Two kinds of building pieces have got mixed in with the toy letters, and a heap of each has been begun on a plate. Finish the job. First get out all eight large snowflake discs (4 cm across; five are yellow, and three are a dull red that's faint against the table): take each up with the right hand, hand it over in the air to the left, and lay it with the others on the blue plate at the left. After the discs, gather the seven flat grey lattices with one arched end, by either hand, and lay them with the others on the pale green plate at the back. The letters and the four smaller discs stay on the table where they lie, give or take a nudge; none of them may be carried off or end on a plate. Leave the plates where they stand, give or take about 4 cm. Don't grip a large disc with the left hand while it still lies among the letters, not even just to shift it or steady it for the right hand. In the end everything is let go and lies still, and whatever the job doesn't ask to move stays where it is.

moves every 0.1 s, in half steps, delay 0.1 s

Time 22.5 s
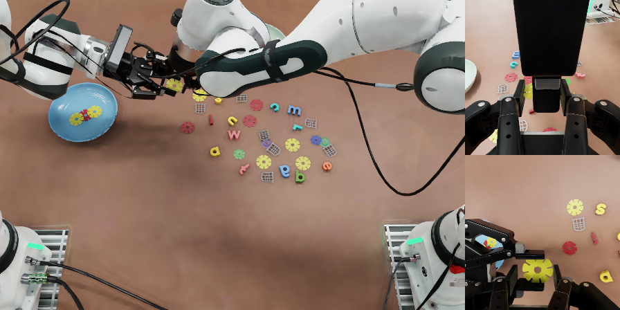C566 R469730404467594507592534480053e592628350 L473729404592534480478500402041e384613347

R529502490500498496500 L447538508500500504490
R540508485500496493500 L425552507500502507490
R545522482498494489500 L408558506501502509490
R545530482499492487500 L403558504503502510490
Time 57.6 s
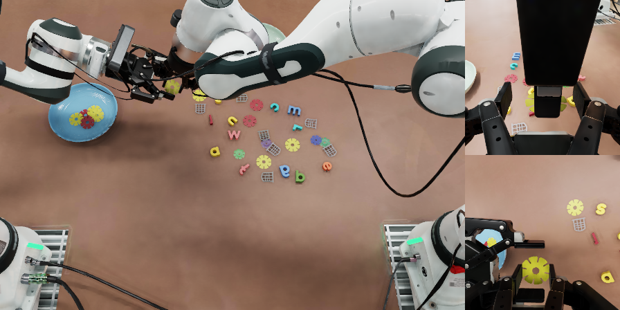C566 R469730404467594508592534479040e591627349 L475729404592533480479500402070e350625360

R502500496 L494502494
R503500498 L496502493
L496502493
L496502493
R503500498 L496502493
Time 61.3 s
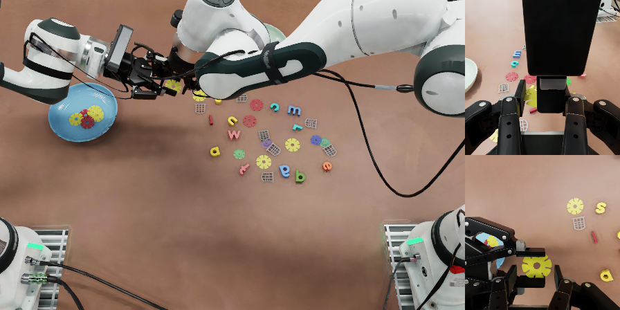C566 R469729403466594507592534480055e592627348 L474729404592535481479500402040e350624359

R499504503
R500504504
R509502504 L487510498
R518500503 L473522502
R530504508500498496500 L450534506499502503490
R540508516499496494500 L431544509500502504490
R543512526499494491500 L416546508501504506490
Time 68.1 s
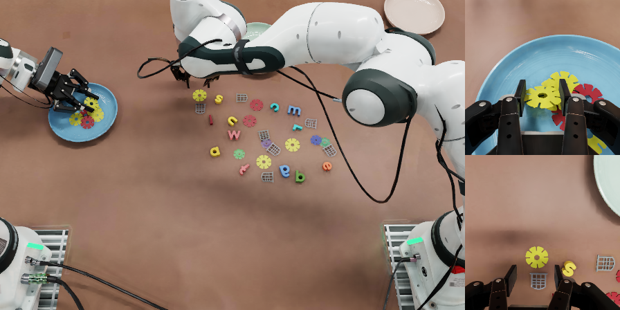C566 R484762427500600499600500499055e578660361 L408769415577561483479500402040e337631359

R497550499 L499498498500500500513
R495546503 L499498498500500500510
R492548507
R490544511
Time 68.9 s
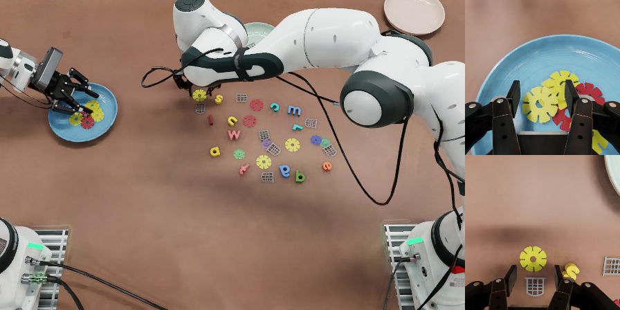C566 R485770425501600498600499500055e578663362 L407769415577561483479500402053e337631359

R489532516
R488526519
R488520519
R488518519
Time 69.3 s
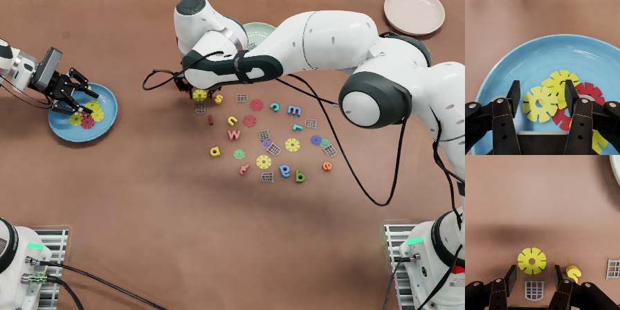C566 R485773424501600497600499500055e578664362 L407769415577561483479500402053e337631359

R485516518
R485518518
R487520517
R486514515
R488508514
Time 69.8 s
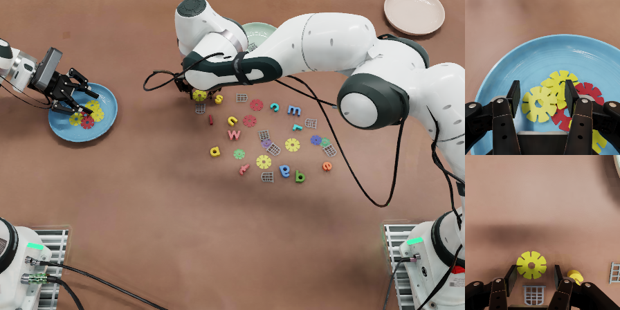C566 R485775425500600497600500499055e577665362 L407769415577561483478500402053e337631359

R488500512
R490500511
R490500511
R490500511
R489500509
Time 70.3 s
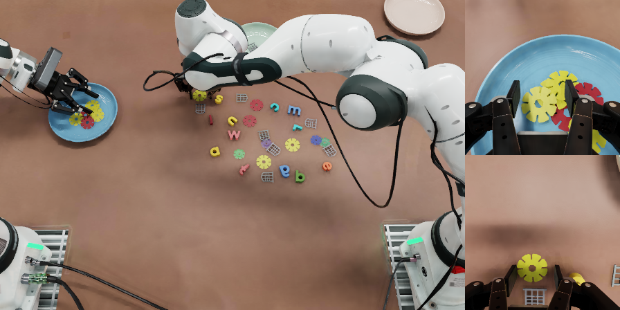C566 R484776426500600498600500499055e577667362 L407769415577562483478500402053e337631359

R492500507
R495500503
hold
hold
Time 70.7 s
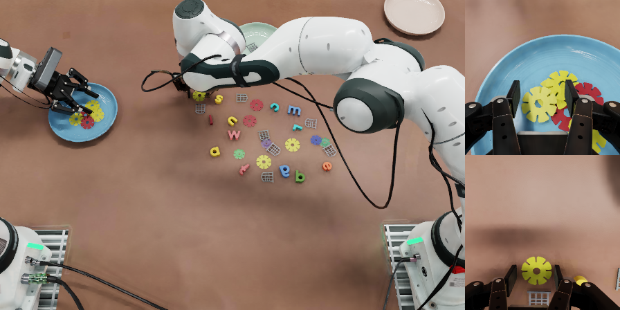C566 R483776427500600500600500500055e576668362 L407769415577562483478500402053e337631359

hold
hold
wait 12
R503500498500500500460
R503500498500500500460
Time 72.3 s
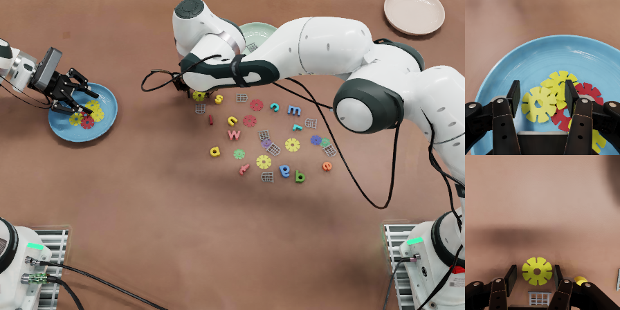C566 R483776427500600500600500500055e576668362 L407769415577561483478500402053e337631359

R503500498500500500460
R501506497500500500461
R498504497500500500461
R498504497500500500461
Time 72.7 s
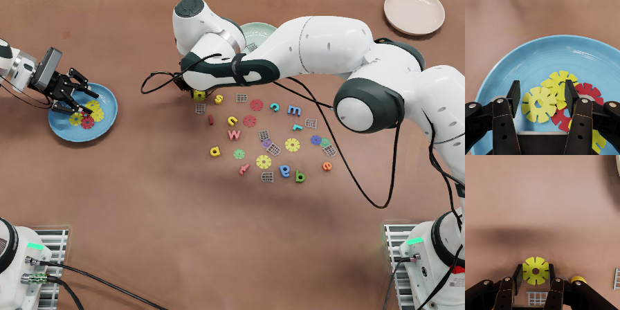C566 R483775427500600500600500500039e576668362 L407769415577561483478500402053e337631359

R498504497
R498504497
R498504497
R498504497
R498494497 L500484500
R498482497 L501466502
R499464494501502502490 L509442499
R499446491500502504490 L516424495500500500500
R498428485501504506490 L532422488497500499517
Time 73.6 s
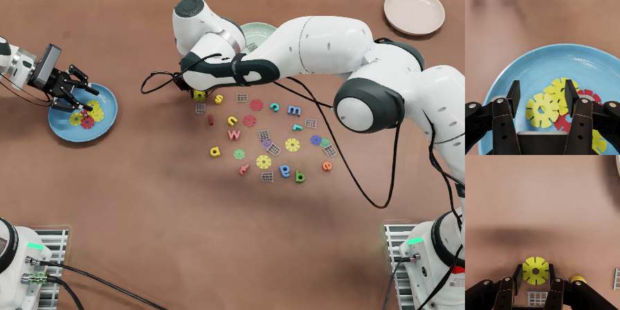C566 R483775427500600500600500500039e577667362 L409764416579559483479501402053e337629357

R498418478502506511490 L547428481496500498517
R499414468501510513490 L560442476495500499517
R502418460499510514490 L569454475495500496500
R504422451498512515490 L575462477494500494500
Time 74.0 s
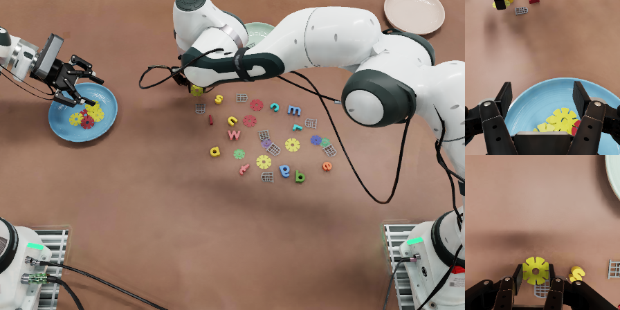C566 R482766426496600502600504498039e579659361 L417754415581556483478502402070e341623353

R503426447498512515490 L574466479494498494500
R501430443496512516490 L576470483494498494500
R500432442496512516490 L575472486494498494500
R499432443496512516490 L576474487497498495500
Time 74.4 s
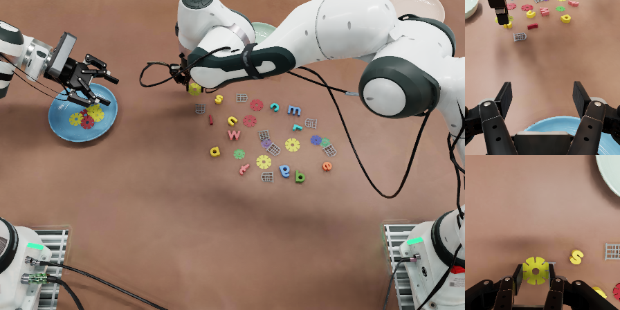C566 R481758421490599504599510495039e582648359 L430748411584551481478501403070e343622353

R499432443496512516490 L579478488497498495500
R497432444497514518490 L583480491498498497500
R495432445497514518490 L585482491497500495500
R493432449499514517490 L588482492499500494500
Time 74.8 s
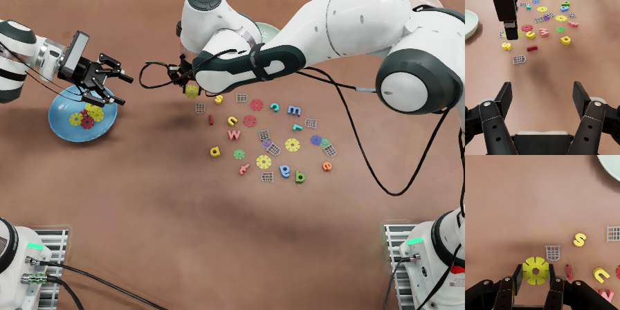C566 R479751415484599504598516492039e586640356 L441742408587546481478500402070e345621353

R491432450498514515490 L591482493499498494500
R487430454496514516490 L592482494498498492500
R483430456497512518490 L592480494497498490500
R481430465497512518490 L589480496498498489500
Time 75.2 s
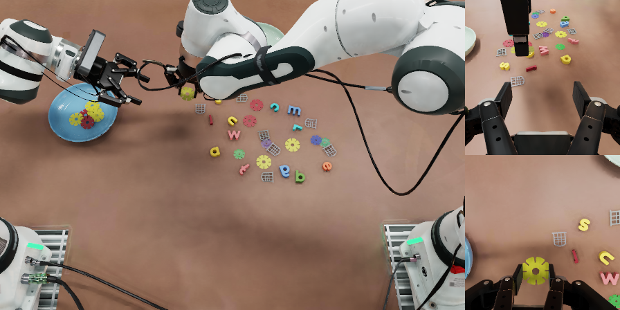C566 R477745409479598505597522488039e588634353 L452738406588543480478500402070e348621354

R480434470498512515490 L581480499498498489500
R484442477496512514490 L569484503499498491500
R481444483496512514490 L566480505498498489500
R476444486498512515490 L567476507498498489500
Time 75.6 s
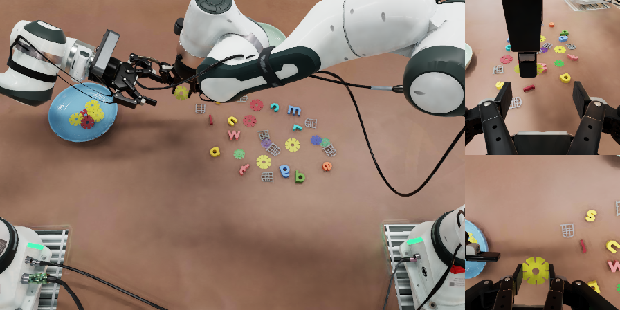C566 R474738405473596507595528485039e590630350 L463734402590539479477499403070e350621355

R478448490498510513490 L562474510501498490500
R479452492497510511490 L557476513502498492500
R486462492496508509490 L542484519501498495500
R489468493497506506490 L529492522501496495500
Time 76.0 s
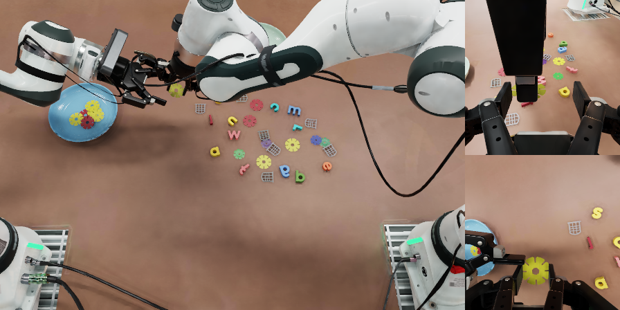C566 R471734405469595508593532483039e590628349 L470730400591536478477499403070e351621356

R491472493497506506490 L521498524
R491474493497506506490 L518500522
R491474493497506506490 L518500522
R491474493497506506490 L518500522
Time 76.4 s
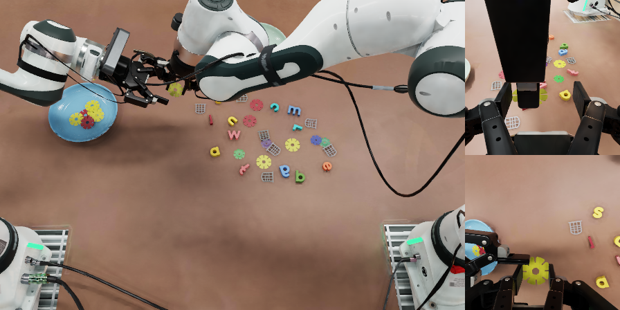C566 R470733405469595508593532482039e590628349 L471729400591535479478499403070e351622357

R496478493498504504490 L517500518
R500484496 L514500512
R502492496 L509500507
R505500497
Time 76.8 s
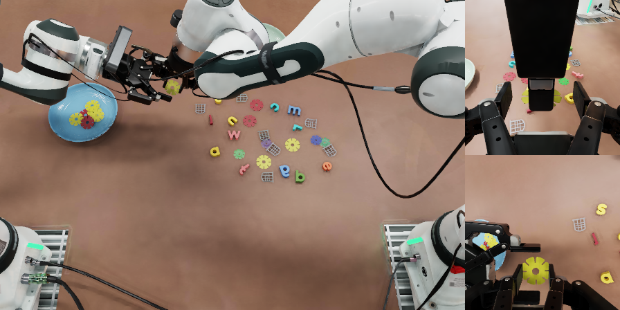C566 R469730404466594507592534480039e591627348 L473729403592534480479500402070e350624358

R504504500
R503506501 L495502499
R502504503 L495502499
R500502504 L495502499
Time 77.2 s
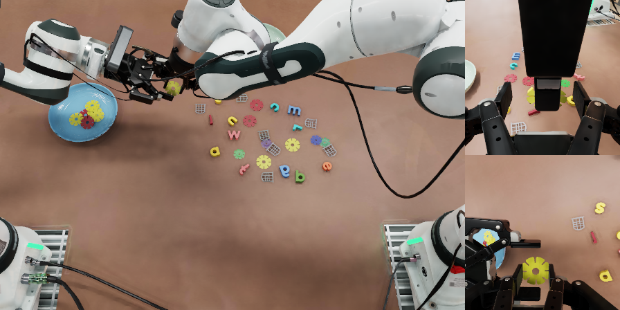C566 R470730403467594507592534480039e591627348 L474729403592533480479500402070e350625359

L495502499
L496502498
L496500498
L496500498
L498500497
L498500497
L498500497
L498500497
L498500497
L498500497
L498500497
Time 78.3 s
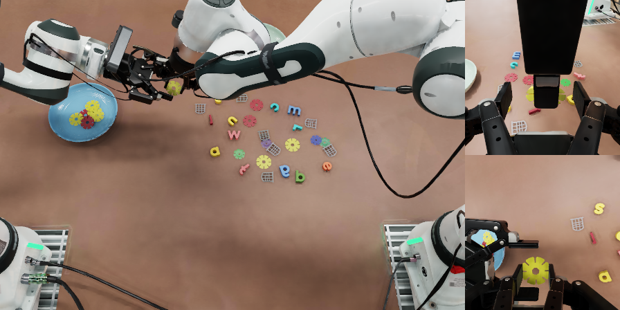C566 R470730404467594507592534480039e591627348 L474729403592533480479500402070e350625359

L498500497
L498500497
L498500497
L498500497
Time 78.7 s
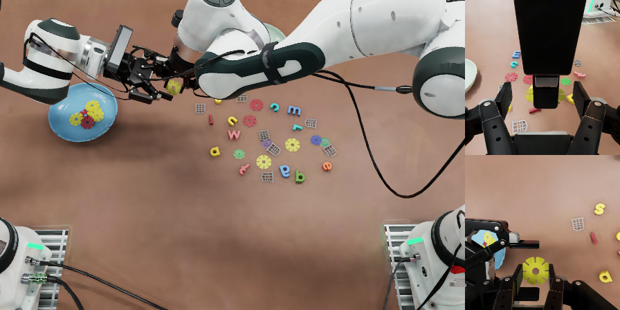C566 R470730404467594507592534480039e591627348 L473729403592534480479501402070e350624359

hold
hold
hold
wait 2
L500500500500500500460
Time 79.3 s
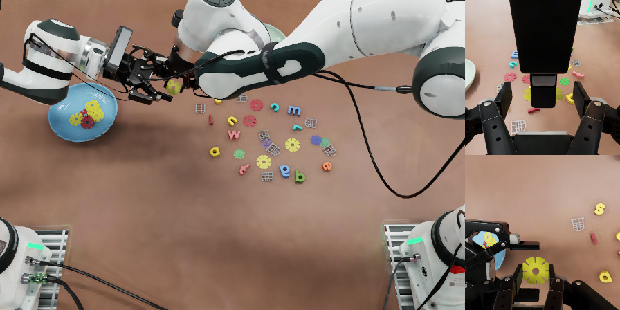C566 R470730404467594507592534480039e591627348 L473730403592534480479500402070e350624359

L500500500500500500460
L500500500500500500460
L500500500500500500460
L500500500500500500460
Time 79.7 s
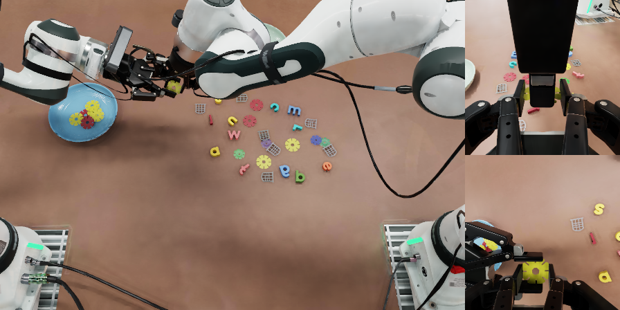C566 R470730404467594507592534480039e591627348 L473730403592534480479500402041e350624359

L500500500500500500460
L500500500500500500460
L501500502
L499498503
L501498502
L501498502
R497500499500500500516
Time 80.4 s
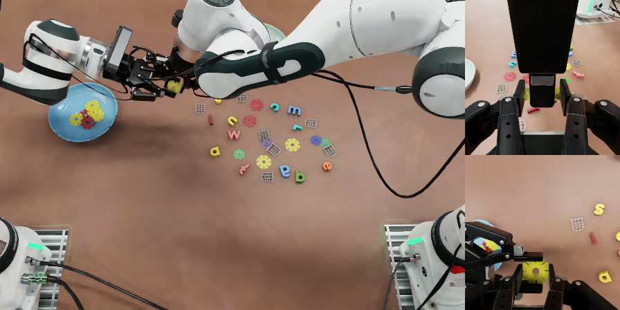C566 R470730404467594507592534480039e591627348 L473730403592534480479500402041e350624359

R499500498500500500516
R499500498500500500516
R499500498501500502511
hold
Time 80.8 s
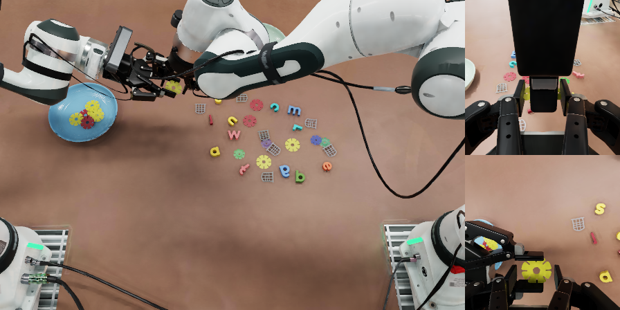C566 R469730404467594507592534480055e591627348 L473730403592534480479500402041e350624359

hold
R504500502
R504500502
R504500502
R504500502
R505502501
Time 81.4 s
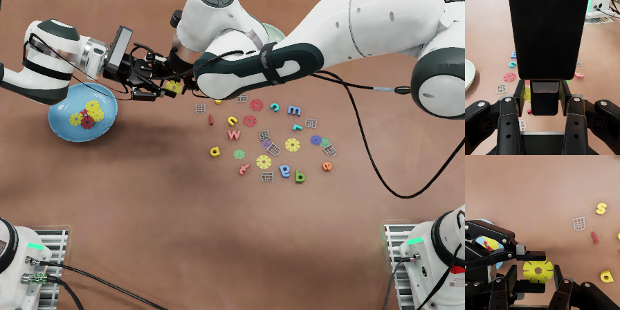C566 R469730404466594507592534480055e591627348 L473729403592534480479500402041e350624359

R521500497 L486510504
R537498492499500498500 L474520504
R564498486498500497500 L452532505499500503490
R583496476499500494500 L434540506500502504490
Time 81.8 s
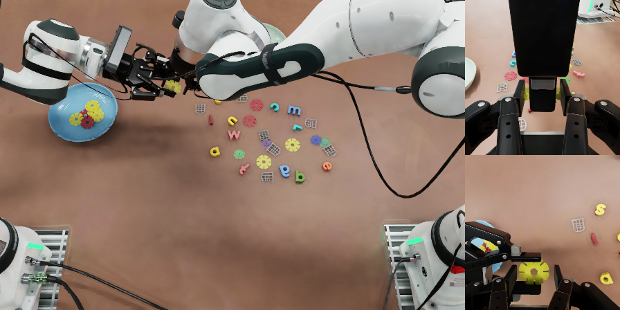C566 R470731404466594508592535480055e592627348 L472730403592534480479500402041e350624359

R602494468497500490500 L420542503501502506490
R610494463497500490500 L413542498501502506490
R611496460497500490500 L413538491502502508490
R610498458498500489500 L412536485503504510490
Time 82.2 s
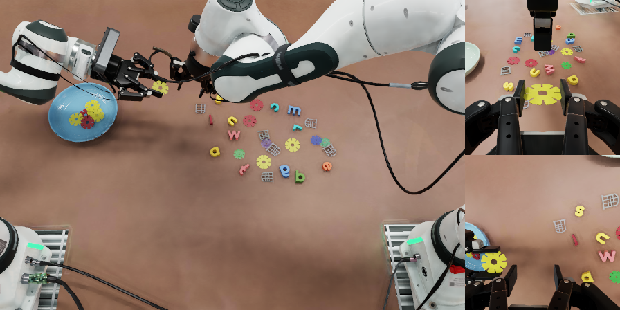C566 R482734403470595507593531478055e596622346 L462736407591537482480500402041e347624358

R608502459498500489500 L412536480503504510490
R607504460498500489500 L411534479504506511490
R603506462497500490500 L411534479504506511490
R604506464497500490500 L412532478503506510490
